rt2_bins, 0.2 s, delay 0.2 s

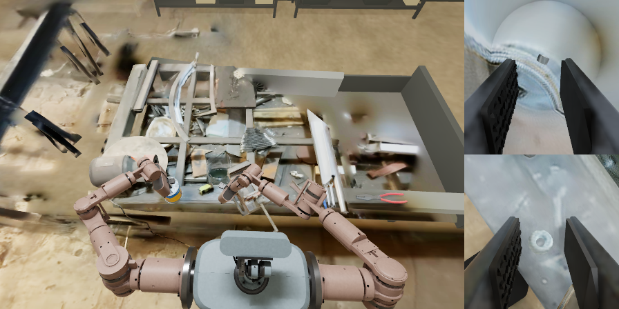R 473 124 24, 21 32 -92, 84 -54 0, 28. L 471 419 54, 5 -13 -99, -94 -35 0, 26. Camera -89 38 1318, 54 3 -84, 4 -100 -1

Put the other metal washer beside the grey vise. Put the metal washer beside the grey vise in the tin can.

0 126 117 143 126 130 130 170 126 129 150 128 128 128 171
